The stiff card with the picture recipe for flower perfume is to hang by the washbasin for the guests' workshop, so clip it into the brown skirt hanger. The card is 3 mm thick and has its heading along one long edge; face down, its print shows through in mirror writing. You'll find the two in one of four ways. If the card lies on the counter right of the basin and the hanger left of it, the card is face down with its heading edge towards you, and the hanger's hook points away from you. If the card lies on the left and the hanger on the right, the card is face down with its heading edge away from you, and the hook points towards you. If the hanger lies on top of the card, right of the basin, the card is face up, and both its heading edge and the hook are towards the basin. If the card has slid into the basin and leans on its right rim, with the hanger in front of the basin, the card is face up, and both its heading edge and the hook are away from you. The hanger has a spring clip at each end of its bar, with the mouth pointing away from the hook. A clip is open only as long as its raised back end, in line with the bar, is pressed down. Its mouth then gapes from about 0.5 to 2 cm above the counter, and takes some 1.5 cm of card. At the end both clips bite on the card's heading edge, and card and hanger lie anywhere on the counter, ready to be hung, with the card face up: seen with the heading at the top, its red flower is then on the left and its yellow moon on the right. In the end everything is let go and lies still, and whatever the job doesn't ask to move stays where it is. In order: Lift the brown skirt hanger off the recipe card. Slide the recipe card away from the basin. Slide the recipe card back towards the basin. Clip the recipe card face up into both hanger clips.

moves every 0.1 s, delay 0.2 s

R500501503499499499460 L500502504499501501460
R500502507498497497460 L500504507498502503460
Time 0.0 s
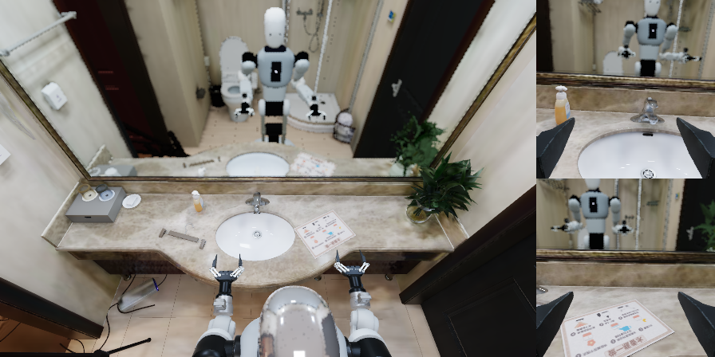C548 R597762381501496600600498499103e572770218 L462761374500497600400504500103e451760209

R502506523496491490460e563505514 L497511523495508510460e451508529
R503511537493486485460e589506528 L495519536491514516476e432512546
R503517551490482478461 L489523547489518523488
R503518560490481475473 L485528551487520525495
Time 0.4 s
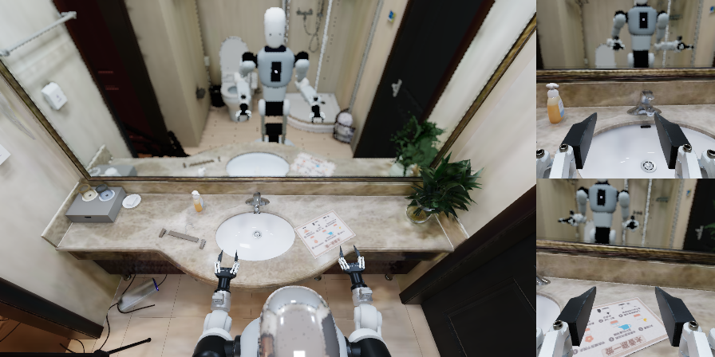C548 R597765387492501600599490508057e584772224 L462765380509504600401495509059e440762217

R507519564491483474488 L478529549487520526500
R507521565492484474500 L474530545486520526500
R506524565492486474500 L471530538486520525500
R507525565492488474500 L470528534487519523500
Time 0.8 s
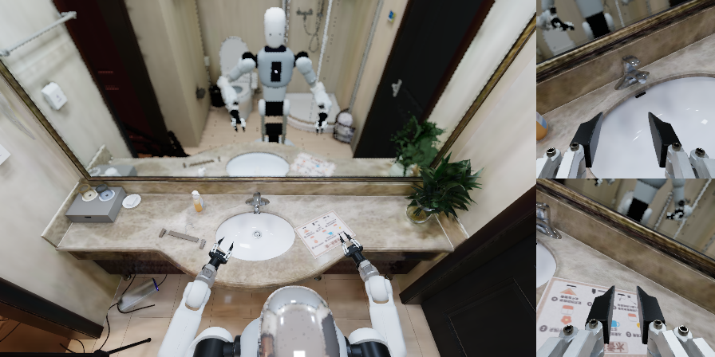C548 R596775410471522593585460535024e616771249 L457778398533531589415468543050e410760244

R506527565492490474500 L468529528487518522500
R507527565493492474500 L466526524488517521500
R505528564493494475500 L465525520488517521500
R504530563492495475500 L464524518488517520500
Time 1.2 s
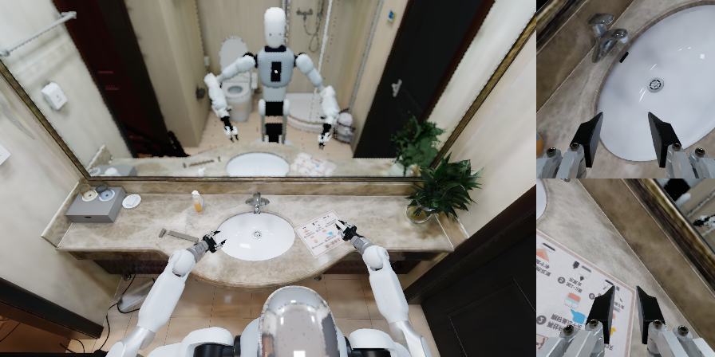C548 R598789434469544584557438553024e629764280 L446789409542560568446457572050e392744271

R501530561492497477500 L460523515489517520500
R501530560492499478500 L458524513488518521500
R501531555491501480500 L454527508487519523500
R501530551491502482500 L451526505487521523500
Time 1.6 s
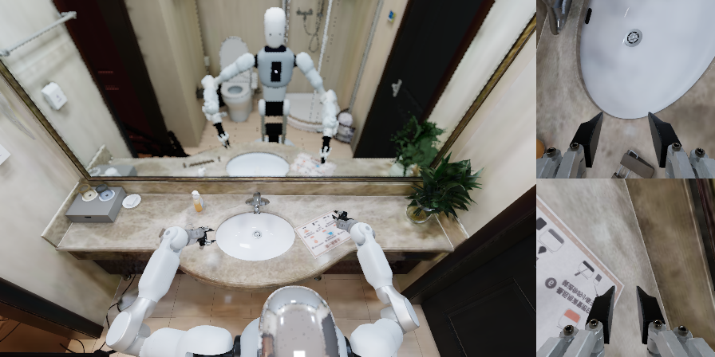C548 R601804458484562577529428563024e623758308 L432800413536583543482461590050e392739292

R501525543492503485500 L452525500487519521500
R500520536493503487500 L456522498489515518500
R500511523496502492500 L471514497493509511500e503486517
R499505513498501496500 L485508498496504505500e498485509
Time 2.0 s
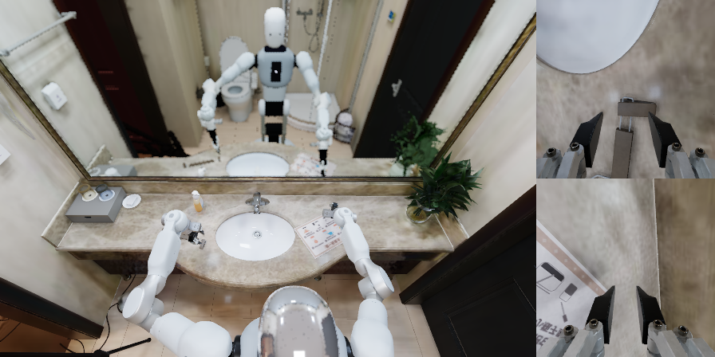C548 R602817476504572570513430571024e607750332 L412810413516597518521479596050e397737309

R503502505 L491502499499502503500
L496501499
hold
hold
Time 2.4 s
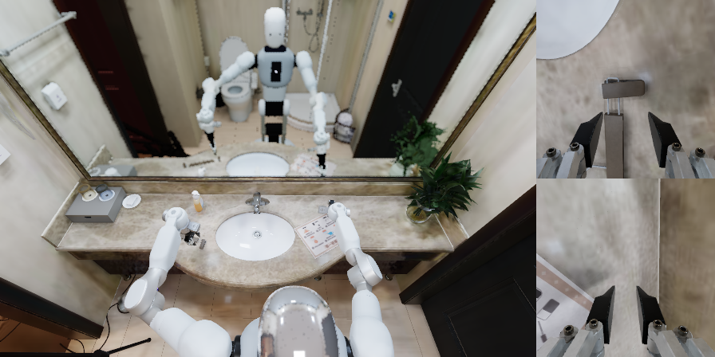C548 R602819480509573568510432572024e598745340 L407813412509599512528486595050e398733313

hold
R499504500 L491503507
R499509499 L482505514
R500516498 L469509523
R501521496 L460512528
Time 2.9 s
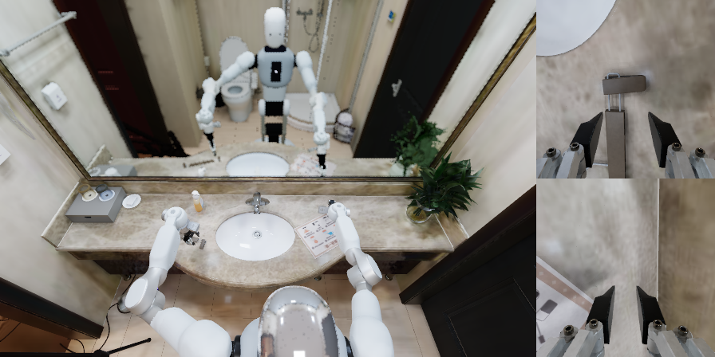C548 R601820481509573568510431572024e598745340 L405814414509599512530486594050e399733315

R502515496 L469519519e521491530
R502507496 L481524508e516494520
R508505489499498501500 L490520500
R514505483499497501500 L496513499
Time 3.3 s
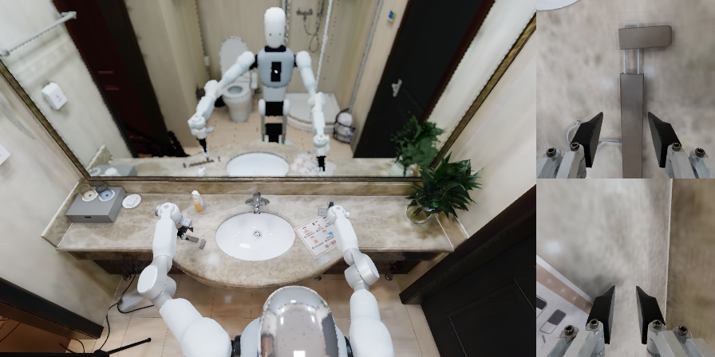C548 R602824481509572568510431572023e596745340 L393819423509599513530485594050e406731326

R525505474499497500500 L498507499500500500460
R528505468499495500500 L500505499499500500460
R530506463499494500500 L500502499499500500461
R530508461499495499500 L500501500500500500473
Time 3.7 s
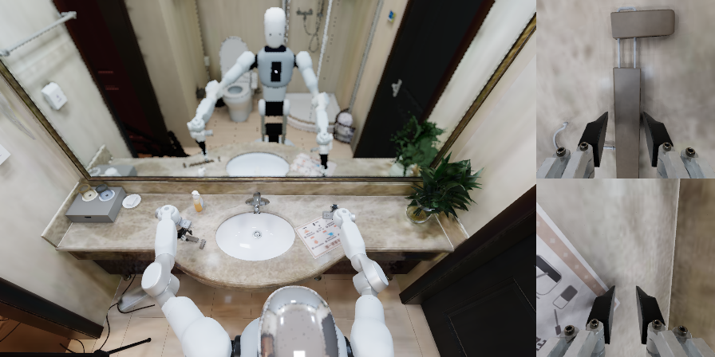C548 R606824475504572569506431572023e605749334 L392824423509599512529486595034e408732328

R526508459499495499500 L500497499500500500473
R524508458498494500500 L500494499500500500473
R522508457498494500500 L504484499e490490495
R522508457498495499500 L508476499e485488491
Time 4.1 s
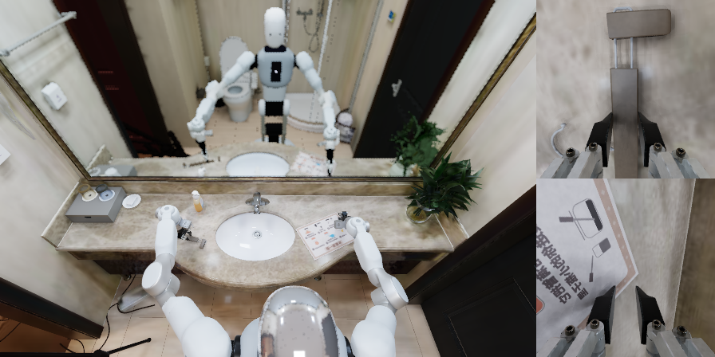C548 R616823462498572570500430572023e621752320 L392823423509599512529486595028e408731328

R517508456498495499500 L522480493502502500490
R515508455498494499500 L539490487503503500490
R513508454498494499500 L555496478502504500490
R512508453498494500500 L566494477502504499490
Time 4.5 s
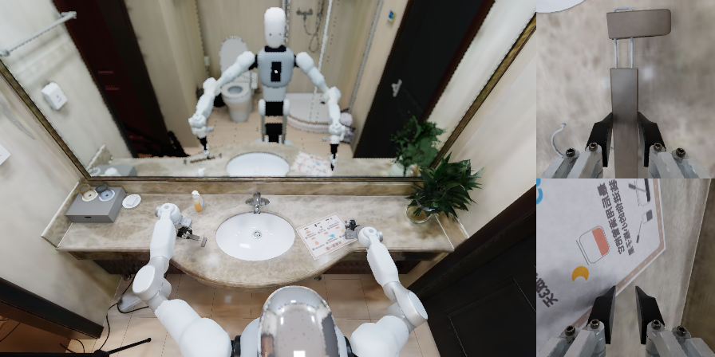C548 R623823448492572569493430571022e632752306 L396817420509599513528485595028e402729322

R508508452498494500500 L568494473502505499490
R507508451498495499500 L567495471502505499490
R503508455498495499500 L567496468502504500490
R502509460498495499500 L567497467501504500490
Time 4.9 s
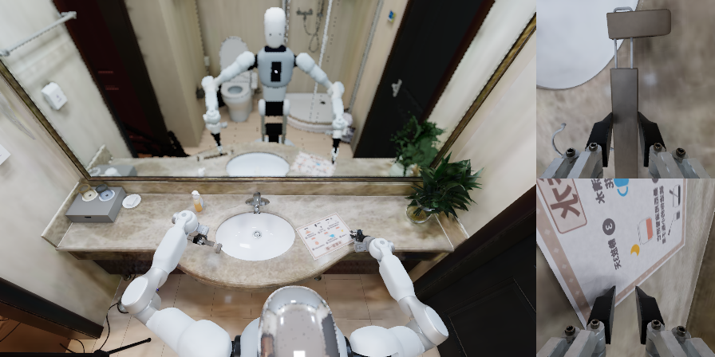C548 R626823432486572568488430571022e641748292 L420816411509598515532483593028e396730312

R501508472498497499500 L567499464500505500490
R501509482 L565500464500504500490e502502503
R500499492 L567501461499504499490e505503507
R501492495 L567501461499504499490
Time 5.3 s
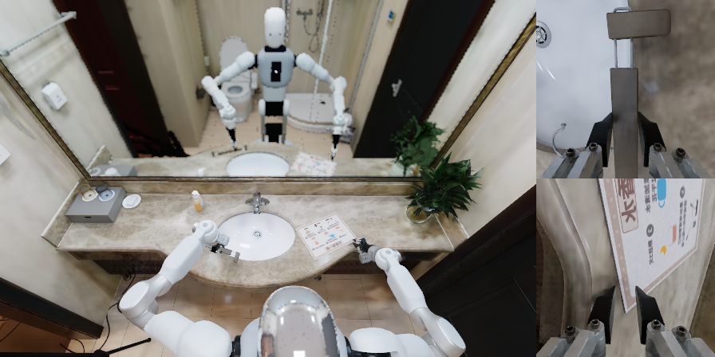C548 R627824420483572567483431570022e647743282 L446815398509598516535482592028e395732310

R503482492504496502500 L564501461498504500490
R504473490510494504500 L563504458497504500490
R510487477514492505500 L550503467498503499490
R508500469518488506500 L537502474498503499490
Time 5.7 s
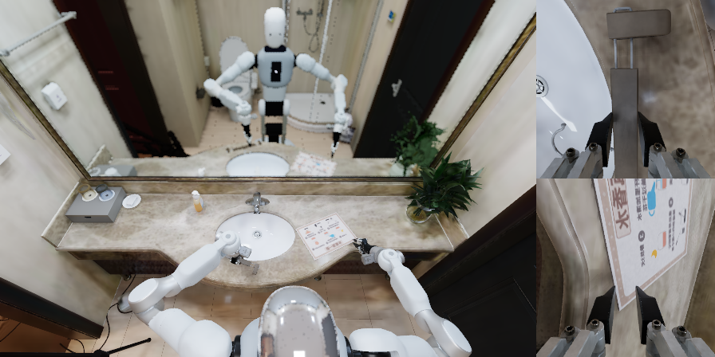C548 R627819418479568570482427566023e649740279 L472816383510599513538484591028e399735314

R512515461516489506500 L518501487e505495510
R514516463515491507500 L508500494e501491508
R512514466515492508500 L499498502
R511514468515493508500
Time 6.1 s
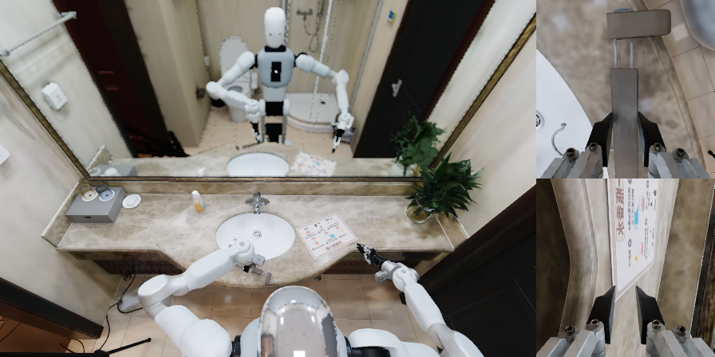C548 R628815408459544580482410540023e651736270 L485818374511599510541486590028e403738318

R509516470514494508500e488523508
R507516474514495508500e485526518
R501519485513496507500 Le499491505
R497522494512497507500 Le499489506
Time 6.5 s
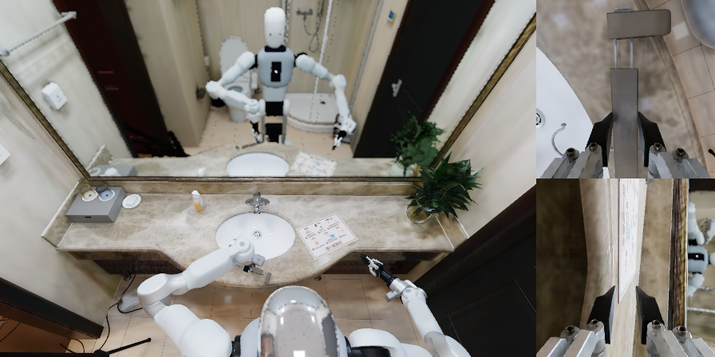C548 R630818396445519582491402516023e646745270 L485817375511599510541486590028e403736318

R495517501508498505500 L499499502
R499513506504500503500
R501504505
R501503503
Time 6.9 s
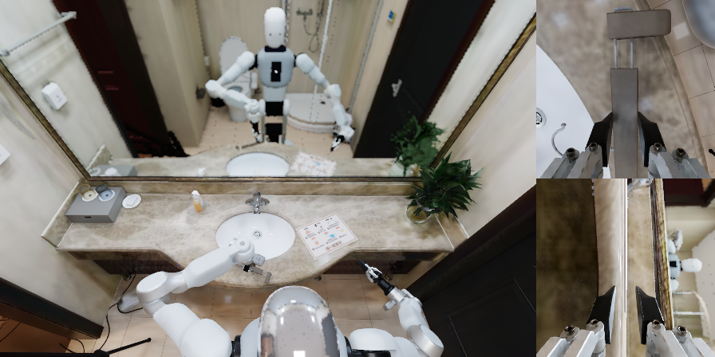C548 R629824392440501580499400501023e637757281 L485817375511599510541486590028e402734319

hold
hold
hold
hold
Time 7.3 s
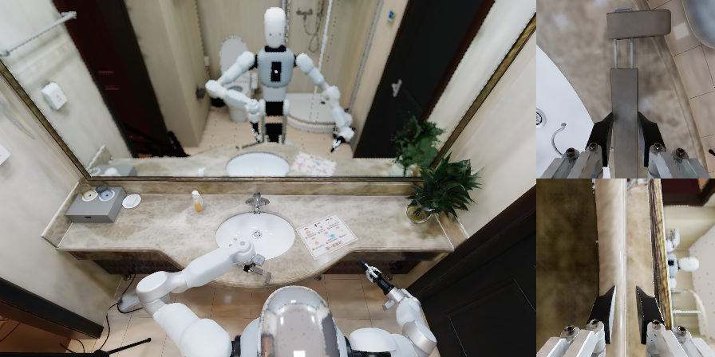C548 R629825393440500580500400500023e634759285 L485817375511599510541486590028e402734320

hold
R500492500 L499506502500498500490
R500485500 L498512504500497500490
R496473501499500499500 L498517504500496500490
R491466503 L498519506500496501490
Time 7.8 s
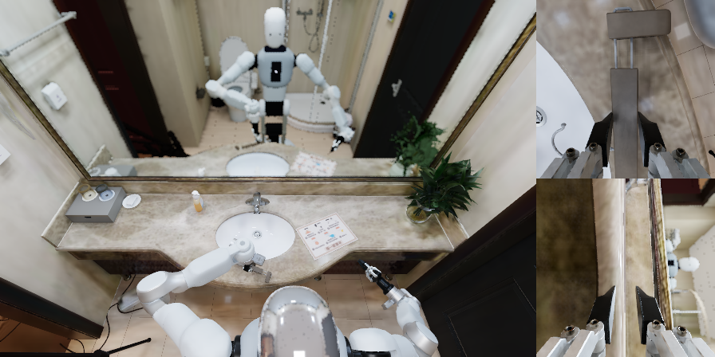C548 R628823393440500580500400501023e636758283 L485818376511599511539485591028e403734320

R473471510496498498500 L498512503499498501519
R459485517493498497500e518475486 L499505500499499500519
R444489524492499496500e514479492 L499496500500500500517
R437494526489500495500 L500492500500500500506
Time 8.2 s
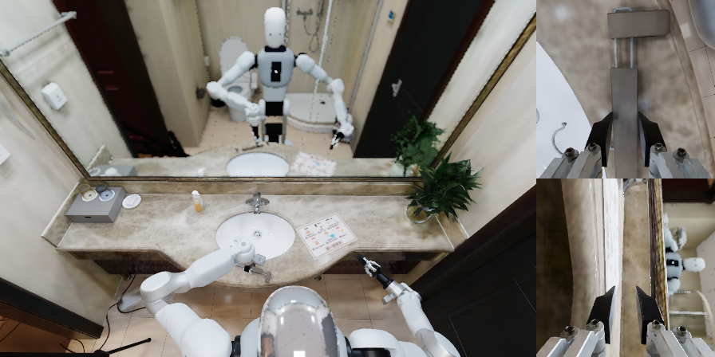C548 R623814397441507581497400506023e644749273 L485824377510599511536486592035e404736320

R433492528489502496500 L499480503499499498500
R434491530490504495500 L499472505498498495500
R434492531491506495500 L492479520494493484500
R432491533492507496500 L488491530488488474500e485497482
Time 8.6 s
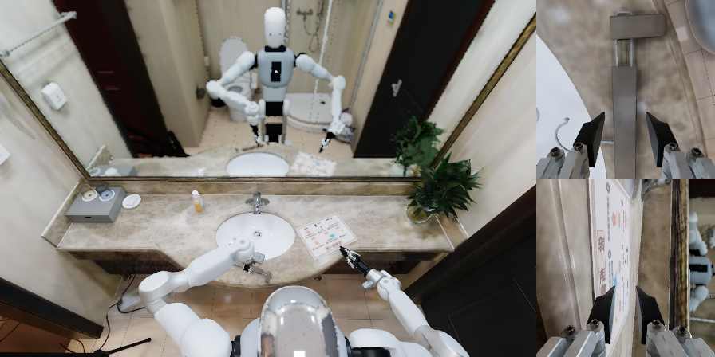C548 R600815408446526580489403523023e646745272 L484819378512599509534487593046e403735319

R431494532491509496500 L475501541485483472500e491502486
R431495533490511496500 L475502543485483471500
R430496533491513497500e456543537 L478504533489487479500
R431497533491514497500e445543545 L483505522493491488500
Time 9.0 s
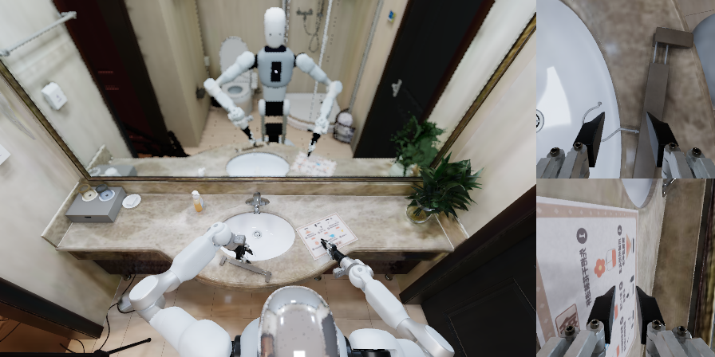C548 R576817420462543582484410540023e639754279 L482813389548588498516493598046e399734315

R439499527492512499500 L495501509496496494500
R449498524494511499500 L497502503
R473504515496507499500
R483506508
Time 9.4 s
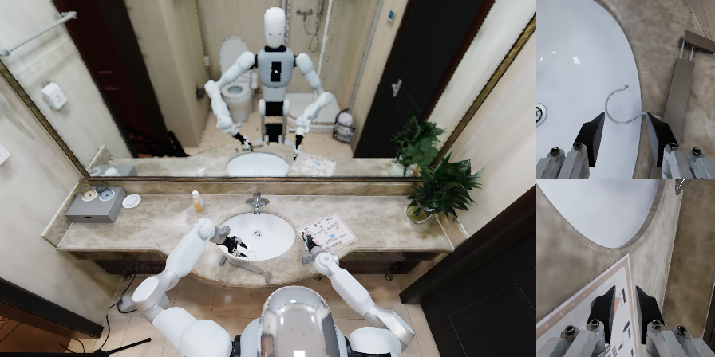C548 R553818430481556581488417554023e621768294 L477814396562578497504500600046e401737315

R499514503e486509497
R500517500e485511493 Le497494501
R501516498 Le497493501
R503511498 L498500500
